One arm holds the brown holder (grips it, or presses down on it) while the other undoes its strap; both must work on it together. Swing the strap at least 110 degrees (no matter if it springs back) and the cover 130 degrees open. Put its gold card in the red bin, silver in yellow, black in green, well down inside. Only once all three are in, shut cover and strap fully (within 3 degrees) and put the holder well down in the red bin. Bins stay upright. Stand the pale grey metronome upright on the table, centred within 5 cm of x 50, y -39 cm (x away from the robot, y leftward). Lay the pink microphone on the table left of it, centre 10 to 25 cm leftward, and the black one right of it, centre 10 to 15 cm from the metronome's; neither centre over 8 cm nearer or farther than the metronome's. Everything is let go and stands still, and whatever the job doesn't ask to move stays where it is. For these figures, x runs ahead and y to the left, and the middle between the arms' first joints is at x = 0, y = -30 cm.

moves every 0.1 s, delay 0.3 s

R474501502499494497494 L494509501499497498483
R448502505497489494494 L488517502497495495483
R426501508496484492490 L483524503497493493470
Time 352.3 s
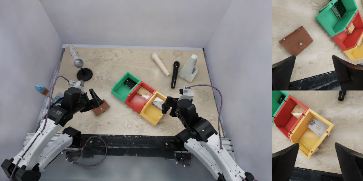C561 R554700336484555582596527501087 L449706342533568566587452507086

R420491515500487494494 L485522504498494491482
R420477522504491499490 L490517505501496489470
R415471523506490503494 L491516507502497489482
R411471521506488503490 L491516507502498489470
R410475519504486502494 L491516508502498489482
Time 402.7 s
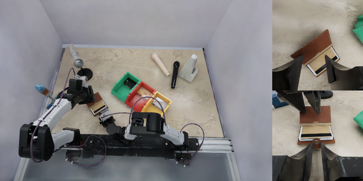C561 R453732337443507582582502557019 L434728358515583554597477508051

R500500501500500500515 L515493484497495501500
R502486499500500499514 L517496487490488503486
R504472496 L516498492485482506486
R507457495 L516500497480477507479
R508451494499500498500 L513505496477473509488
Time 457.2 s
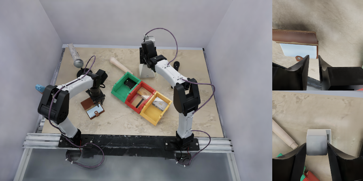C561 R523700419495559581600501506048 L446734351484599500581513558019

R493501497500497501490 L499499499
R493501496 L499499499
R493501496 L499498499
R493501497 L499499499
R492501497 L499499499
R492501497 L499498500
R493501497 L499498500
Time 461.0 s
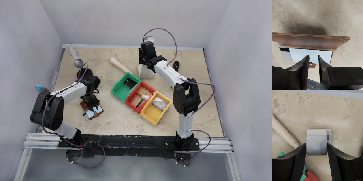C561 R522700419492558581600501509048 L437738344485599502580511559019

L494502494498501503500
L500500500500500500500
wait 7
L500486500
L500472500
R500500500499500500514 L498469499503507499505
R500500499499500500510 L498470500508515497505
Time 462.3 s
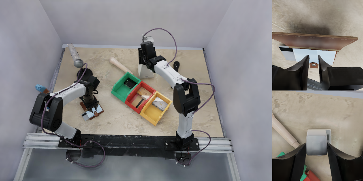C561 R521700419492558581600501509048 L436738343484599501580512558019

R500500499499500500527 L495482496511524496512
R504499502501502499517 L493492494512530496509
R506492502501502498525 L493500492512535496514
R508486503502503497513 L495502498514537495508
R510471502502504497509 L498500502516538494513
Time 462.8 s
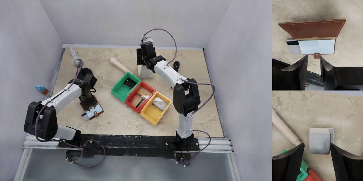C561 R519701417488560579599504512073 L434730341487599510589507545031

R510454502504504497500 L499500504517539493508
R510442501504504498500 L500499505517540493514
R511440498504504497500 L501500505517541493509
R523448494502504497500 L502499505517542493514
R533458492501504496500 L503499504518543492509
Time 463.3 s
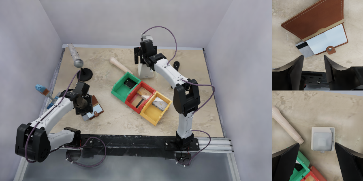C561 R518694417487560579599505513086 L430730336499596528600499507049

R557476490501504495500 L504498504518543492514
R577488491501505495500 L505497504519544492509
R594499495502506495500 L507497503519545492514
R596507498502506495500 L507497501519546491508
R584518504503508495500 L508498498518547491513
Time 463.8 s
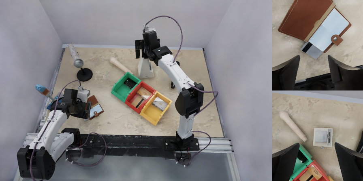C561 R525680412485560579599507513086 L426731334519590539594495466070

R574528509503509495500 L509498496518548491508
R568541513502514495490 L514497498515539491506
R567547517501518494490 L517496500511528492500
R565549519502521494487 L517493504510519493500
R564550521503523494494 L514493506508511494500
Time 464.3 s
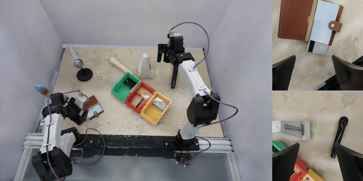C561 R556689408495564577600507501084 L423732332540583539572499430086

R554555520502521495495 L512493507506507494500
R545560517501518495500 L511493506505505494500
R533558513502513494500 L511494506505504494500
R527554511504510494500 L511494506504503494500
R524536511504509494500 L511494506504503494500
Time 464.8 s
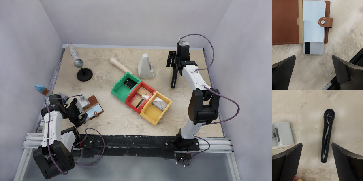C561 R570707410508566575599506484071 L424732332546581536562500421086

R524520511505508494500 L510494506504503493500
R523507511505508494500 L510494506504503493500
R523504509504508494500 L510494506504503493500
R523507505502508494500 L510494506503503494500
R523510502500508494500 L510494506503502494500
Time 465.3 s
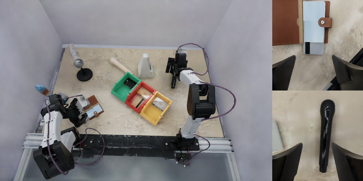C561 R571719412509565576598507482071 L425732332546581536561501420086

R523510502500508494500 L509494505503502494500
R523510502500508494500 L508494505503501495500
R523510502500508494500 L508495505503501495500
R523510502500508494500 L508495505503501495500
R523510502500508494500 L507495505502501495500
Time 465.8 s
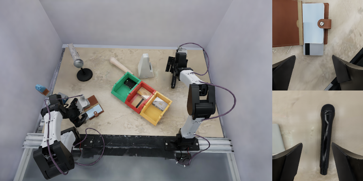C561 R571718413509564577598507482071 L425732332548580537560501420086

R523510502500507494500 L507496505502501495500
R521510501500507494500 L507496504502501495500
R517510500499505495500 L507495505503501495500
R513508499499504496500 L507495505503501495500
R511506500499503496500 L508495505502501495500
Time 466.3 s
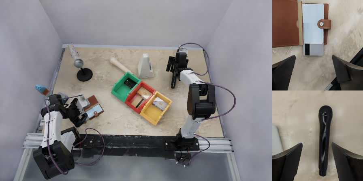C561 R574719413513563577598506479071 L425732332548580537560501420086

R511506500499503496500 L507496504502501496500
R510506499499503496500 L507496504502501496500
R510506499499503497500 L506496505502501496500
R510506499499503497500 L506496504502501496500
R510507499499503497500 L506496505502501496500
R510507499499503497500 L506495505503501496500
R510507499499503497500 L507496504502501496500
R510506499499503497500 L506496504502501496500
R510506499499503497500 L507496504502501495500
R509506499498502497500 L506496504502501496500
R508505499499502497500 L507496504502501496500
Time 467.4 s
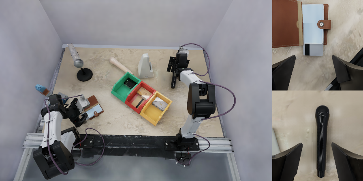C561 R575719413514562577597505478071 L425731332548580537560501420086

R507505499499502497500 L507496504502501496500
R507505499499502497500 L507496504502501495500
R507505499499502498500 L506496504502501496500
R506505499 L507496504502501496500
R506505499 L507496504502501496500
R507515502499501498500 L505502505502503495500
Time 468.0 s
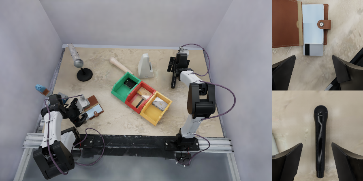C561 R575719413516562577597504477071 L425731332548580537560501420086

R508525504499502498500 L503509506502505496500
R509534506499502498500 L504513507502505496500
R508534506498502498500 L504514507503505496500
R508523506500502498500 L504509509504503496500
R507514507502502498500 L504506510505502497500
R507510506503502498500 L505505510506502497500
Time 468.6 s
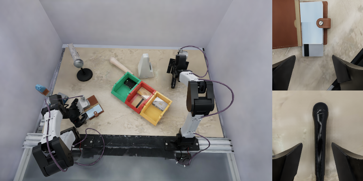C561 R576728414516564575597504476071 L426735331550580533557498418086

R507511505502502498500 L506506508505501496500
R507511502 L506504507504501496500
R507510502 L506501507504501496500
R507509501 L506500506503501496500
R507510502 L506500505503501496500
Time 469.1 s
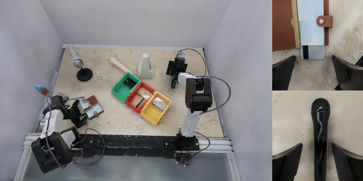C561 R576733416516563576597504476071 L425738332550580534556500417086

R507513501 L506500505503501496500
R507513501 L506500505503501496500
R507509500 L506500505502501496500
R507505500 L506500505502501496500
R507502500 L506500505502501496500
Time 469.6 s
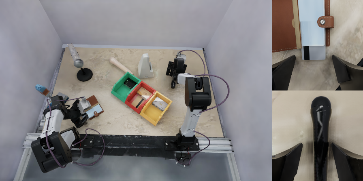C561 R576736416516563576597504476071 L425738333550580534556500417086

R507503499 L506499505503501497500
R507503499 L505499505503501497500
R506503499 L505499504502501497500
R505503499 L505500503501501497500
R505503499 L504500503501501497500
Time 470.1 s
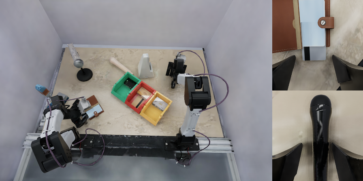C561 R577736416517563576597504476071 L425738333550579535556500417086

R505503499 L504500503502501497500
R504503499 L504500503502501497500
R504503499 L504499503502501498500
R504503499 L504499502
R504503499 L504500502
R504503499 L503500501
R504503499 L503500501
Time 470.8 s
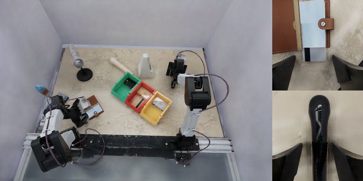C561 R577736416517563576597504475071 L426738334551578535556500417086

R503502499 L503500502
R502501499 L504500502
L504500502
L503500501
L503500501
L503500501
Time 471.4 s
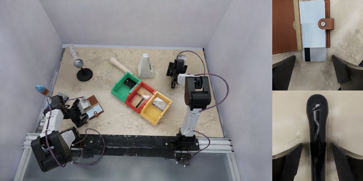C561 R578737416518563575597503474071 L426738334551578535556500417086

L504500501
L504500501
L504500501
L503500501
R500500500500499499460 L503500501501500498460
R500500500500499499460 L503500502501500498460
R500500500500499500461 L503500502501500498460
R499499501500500500480 L503500501501500498483
R499500500500500500480 L503500501501500498483
R499500500500500500480 L503500501501500498483
L503500501
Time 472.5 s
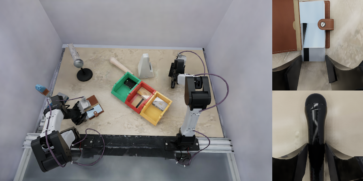C561 R578737416519563575597502474041 L426738334552578535556500417053

L503500501
L503500501
L503500501
L503500501
L503500501
L503500501
L503500501
L502500500
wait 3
R499487501 L496499496498500502490
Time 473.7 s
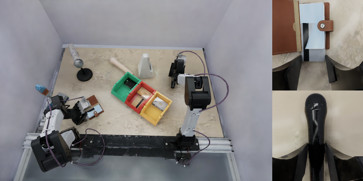C561 R578737416519563575597502474041 L427738334553577536556500417053

R499474500 L492497492497500503490
R497462501500499500490 L486496486495500507490
R495452501 L481495482493500510490
R480452507502494500490 L481489483491501513490
R466455513504490501490 L481483485491501515490
R466464513504490501490 L485483490492501513490
R457473512503487501490 L490477494492501512490
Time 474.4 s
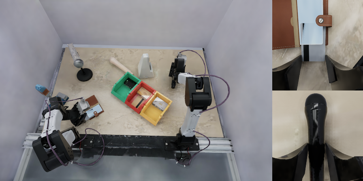C561 R578734415519566573597501474041 L424738331550580533556499417053

R454478512503485501490 L496473496491500511490
R453480514504485501490 L498469498492499511490
R451485515503484502490 L499462501494496509490
R452492515502485502490 L501458502495495507490
R458496514502486502490 L502458503495494505490
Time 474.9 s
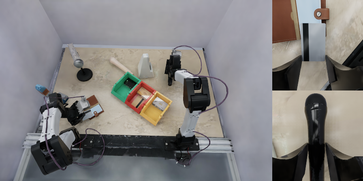C561 R566729417511564576599500485041 L423730331542587527552501414053

R467502511502489502490 L507457504496495505490
R475505510502491502490 L512459503495494504490
R481501512504493503490 L511466502496494504490
R485502512505494503490 L518474501496492503490
R486503512505495503490 L525482500497490503490
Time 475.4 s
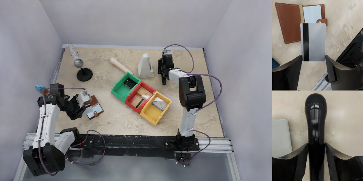C561 R555733419502566575600500497041 L427715334540588526551502414053

R487503510505495503490 L526485500498490504490
R488505507504496503490 L529486505501488504490
R488505504503496502490 L531487511504485503490
R488506503502496502490 L537489514506485503490
R488505501501496502490 L540489516506484502490
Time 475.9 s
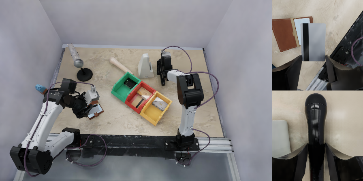C561 R554737421502565576600500498041 L438711331539590518551495414053

R488504500500495502490 L541489520507482501490
R489504498500495502490 L540487521508482500490
R489504498500495502490 L531486522510484499490
R489504498500496502490 L527486521510485498490
R490504498499496502490 L524485521510487498490
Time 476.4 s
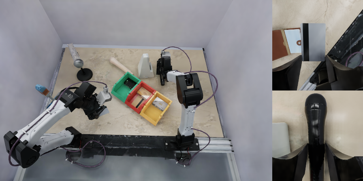C561 R554737423501563578600500498041 L454712329534592517555495416053

R490504498499496502490 L525485519509489498490
R489504498499496502490 L524485518509491498490
R490504498499496502490 L521486518509491497490
R490504498499496502490 L518486517509492497490
R489504498499496502490 L516486517509493497490
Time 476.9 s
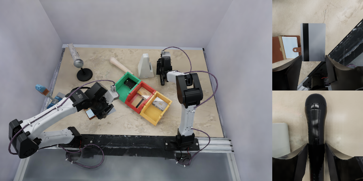C561 R554737423501562578600500498041 L462712330532593521561497421053

R490504498499496502490 L516485516509494497490
R490504498499496502490 L517485516509494497490
R489504498499496502490 L517485515509494497490
R489504498499496502490 L514485515509495497490
R490504498499496502490 L510485515509495497490
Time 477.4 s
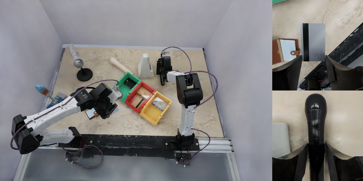C561 R554737423501562578600500498041 L466712331531592522564497423053

R490504498499496502490 L508485515508495497490
R489504498499496502490 L508485515508496497490
R489504498499496502490 L508485515508496497490
R489504498499496502490 L507485515508496498490
R489504498499496502490 L507486515508496498490
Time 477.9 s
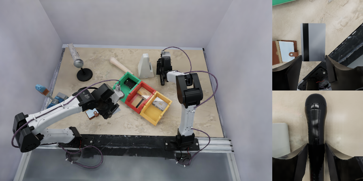C561 R554737423501562578600500498041 L467712331531592523564497424053

R489504498499496502490 L507486515508496498490
R490504498499496501490 L506486514508496498490
R492504498499496501490 L506486514508496498490
R495504498499497501490 L506486514508496498490
R497504497 L506486514508496498490
R499504497 L506486514508496498490
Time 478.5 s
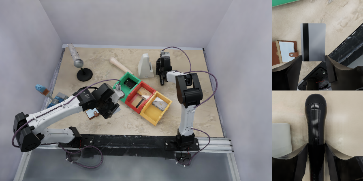C561 R552737423499562579600501500041 L468712331531592523564497424053

R499504497 L506488512507497498490
R499504497 L504493508505498498490
R500504497 L502497504503499499490
R500504497 L501499502
R500504497
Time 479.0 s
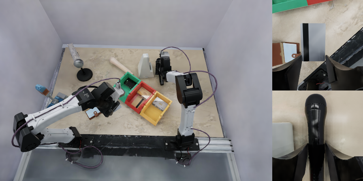C561 R551737423498562579600502501041 L469708334532590529566500425053

R500504497
R500504497
R500504497
R500504497
R500504497
R500504497
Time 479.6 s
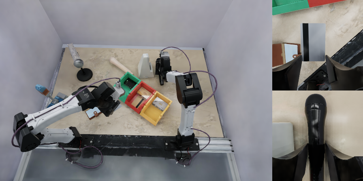C561 R551737423497561579600502502041 L469708334532590530567501425053

R500504497
R501504497
R500504497498500500507 L512500500500499500490
R500503497 L526500500500497500490
R500504497498500500514 L538500501500496500490
R501503497498500500512 L544500504500495499490
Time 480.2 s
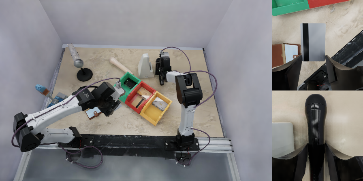C561 R551737423497561579600502502041 L470708334532590530567501426053

R503492492498500500513 L544499506501493499490
R508480488 L543498506501493499490
R511467481 L543498506501493499490
R515454476 L543499505501493499490
R523444469500504499500 L542500505501493499490
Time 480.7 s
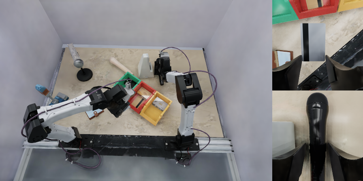C561 R550738422496562579600503503055 L485709333531590530568501427053

R530435467503506500500 L542500505501493500490
R544436456504509500500 L541501505501493500490
R554442449503512500500 L541501505501493500490
R559448442501514499500 L538502503501493501490
R559451440500514499500 L537503503501493502490
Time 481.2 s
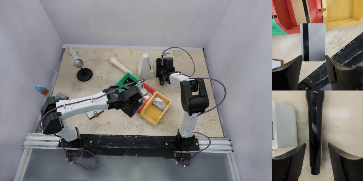C561 R555726408497566575600503502055 L503708334532589533572500430053

R557454438500514499494 L535504502500494503490
R557457436499513500495 L534505502500494504490
R556460433498513499494 L532506502500494504490
R555463432497512499500 L532506502500494505490
R553466430496511499500 L518506501500495505490
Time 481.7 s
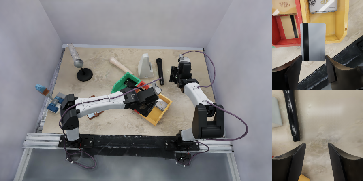C561 R576710385509565575599503485051 L521708334533588536575499434053

R551468428495510500500 L504506501499496505490
R532478448495506500500 L490507501499497506490
R513485469497501500500 L489505502500498505490
R499485490500497499500 L491504503500498505490
R498483498502497499500 L492504503500499504490
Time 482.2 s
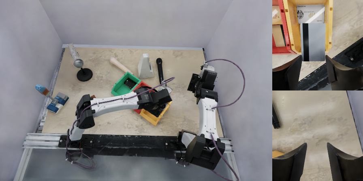C561 R598699360523568570594503466049 L531708334531588536578498437053

R502480501504499498500 L492504503500499504490
R503479502505500497500 L493504503500499504490
R504478503505501497500 L493503503500499504490
R504478503505501497500 L493503503500499504490
R505478503505501497500 L493503503500499504490
